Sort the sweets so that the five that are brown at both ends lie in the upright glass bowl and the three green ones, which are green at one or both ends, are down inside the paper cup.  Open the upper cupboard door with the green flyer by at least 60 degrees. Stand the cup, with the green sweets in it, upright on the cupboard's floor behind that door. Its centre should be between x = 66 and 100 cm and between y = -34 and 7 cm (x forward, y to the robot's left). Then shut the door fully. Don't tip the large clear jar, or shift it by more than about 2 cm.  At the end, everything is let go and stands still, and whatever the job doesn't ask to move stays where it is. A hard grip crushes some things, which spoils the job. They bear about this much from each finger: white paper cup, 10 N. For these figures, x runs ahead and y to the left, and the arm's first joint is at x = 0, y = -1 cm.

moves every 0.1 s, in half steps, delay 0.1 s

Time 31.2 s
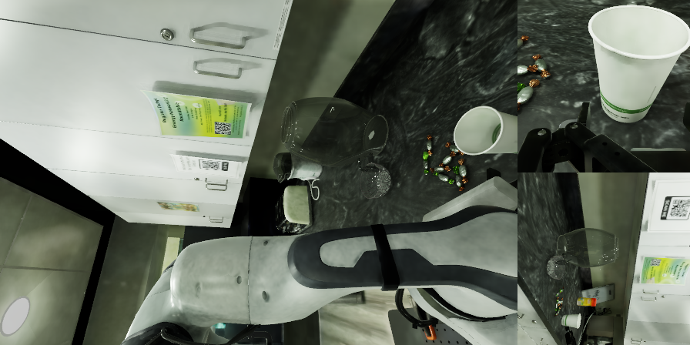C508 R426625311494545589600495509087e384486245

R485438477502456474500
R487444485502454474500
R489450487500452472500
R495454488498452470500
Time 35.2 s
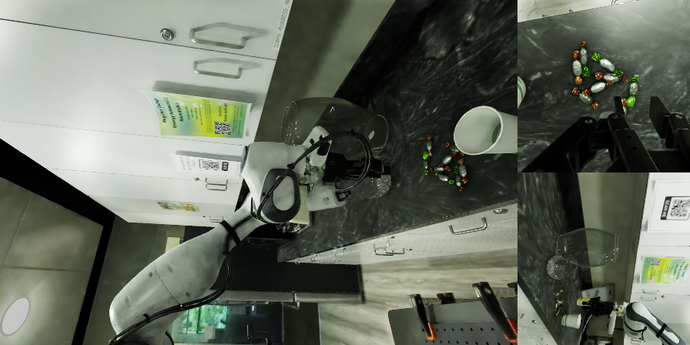C508 R377599328495600503403495525032e357472227

R510508561495480480500
R508506557495484482500
R509506545497490486500
R510506539497492488500
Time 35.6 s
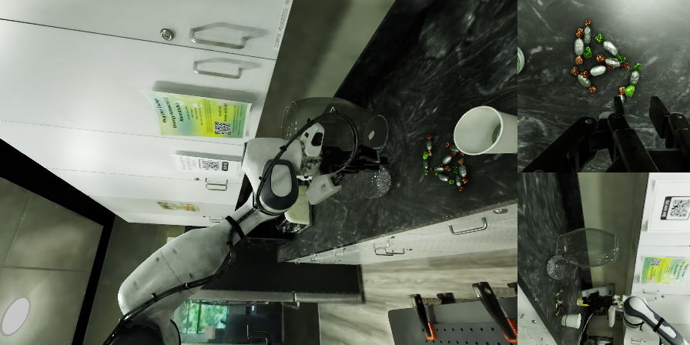C508 R376600335502600502401502514032e357473232

R510506535497494488500
R510504535497494488500
R508504535497494488500
R508504535497494488500
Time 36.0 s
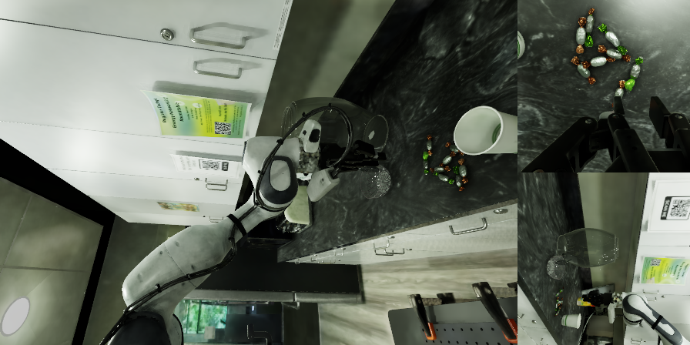C508 R376600338505600503401505509032e357474235

R508504533497494488500
R510504527497498490500
R513504521497500492500
R513504517496502494500
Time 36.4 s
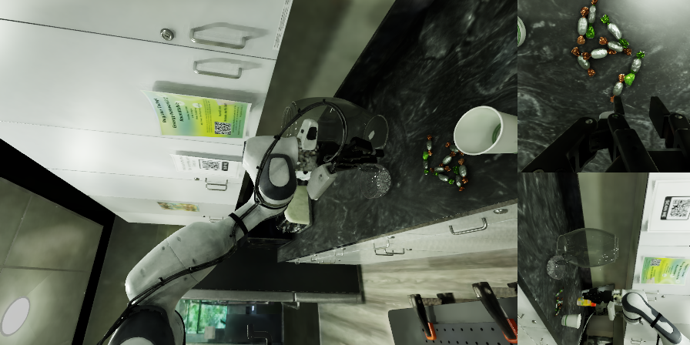C508 R375600340508600503400508505032e356474237

R513504515496504494500
R513504513496504494500
R513502513496504494500
R511502509496502496500
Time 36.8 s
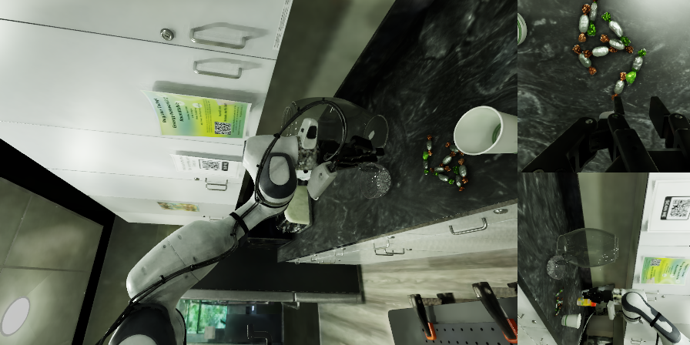C508 R376601341509600503401509506032e356475238

R508502505
R504502502
hold
hold
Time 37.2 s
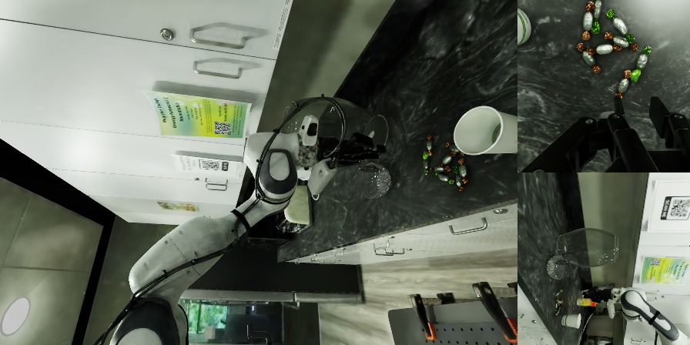C508 R377601342510599501401510506032e356475239

hold
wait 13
R503522508500510504500
R507546518500520506500
R510574531501530510500
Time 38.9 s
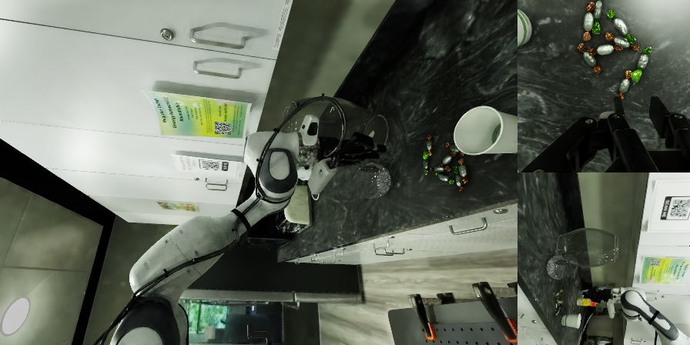C508 R378602342510600500401510509032e357476241

R509594545501534514500
R511600555503534514500
R511596555503530512500
R507586551503524508500
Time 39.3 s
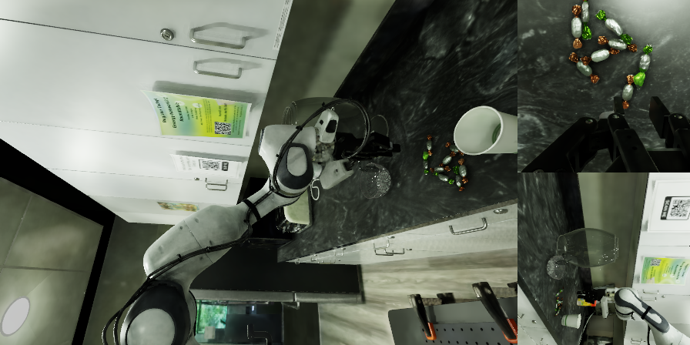C508 R379614344504600499403504525032e358480249

R503572546504518506500
R501560540504514506500
R500548536504512506500
R502540532504510504500
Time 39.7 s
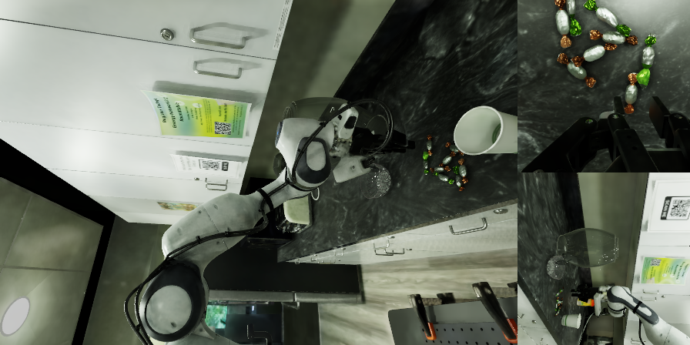C508 R380622347501600498405502531032e360485256

R502536528504508502500
R500534524504506502500
R499534522504506502500
R499534522504506502500
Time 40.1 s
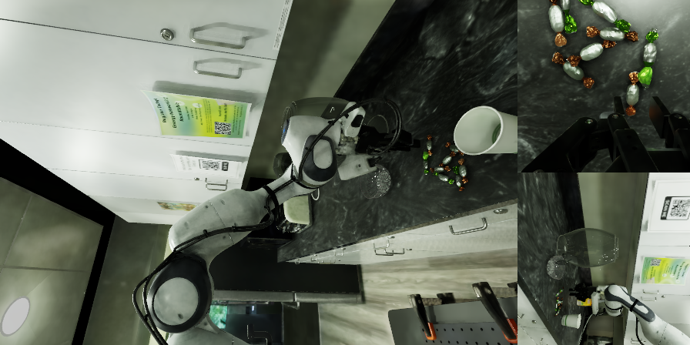C508 R380625348501600498405502532032e360487258

R501532522504504502500
R501526520504504502500
R501520520504504502500
R501516520504504502500
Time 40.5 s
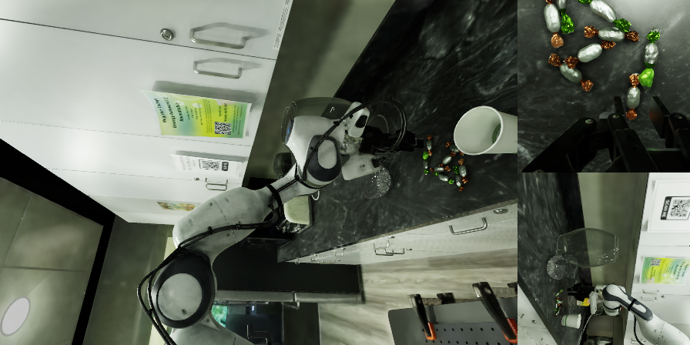C508 R380628348501600498406502533032e360488260

R501514520
R501514520
R501514516
R499512510
